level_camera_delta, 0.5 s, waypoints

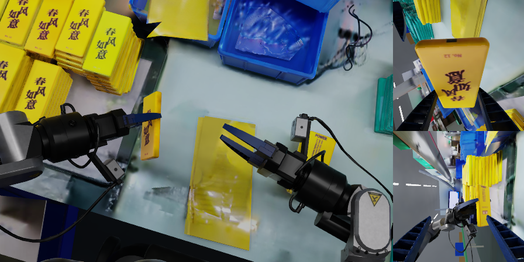R 60 779 156, -85 0 52, 0 100 0, 96. L -107 870 214, 80 51 32, -54 84 0, 63. Camera 1013, 0 98 21, 100 0 0

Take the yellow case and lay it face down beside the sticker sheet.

R500500500500500500499 L573446497499500452487
